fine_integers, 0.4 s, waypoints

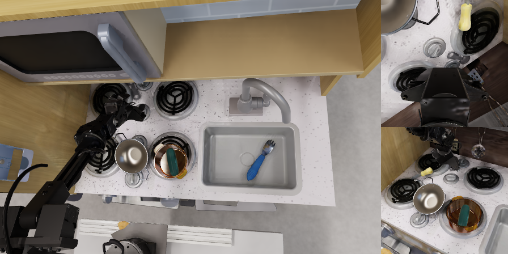R 378 37 146, 55 5 -83, 47 80 36, 39. Camera 151 -249 767, 25 19 -95, 6 -98 -18
37777,3668,14576,7913,24625,3066,3894

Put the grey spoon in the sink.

44258,7646,11749,181,24700,1041,4374
